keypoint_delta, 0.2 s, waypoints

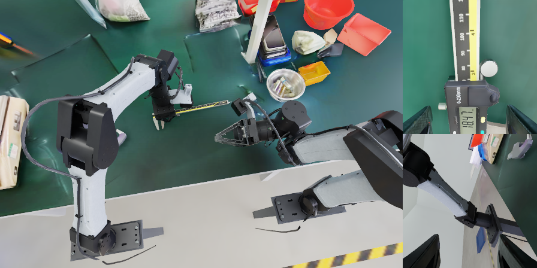R 36 539 217, -99 0 -15, -5 96 28, 50. L -146 682 375, 0 100 1, 21 1 -98, 60. Camera 700, -3 92 39, 100 3 0

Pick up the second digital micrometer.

R500500500500496499500504501 L500495500499501495497500504
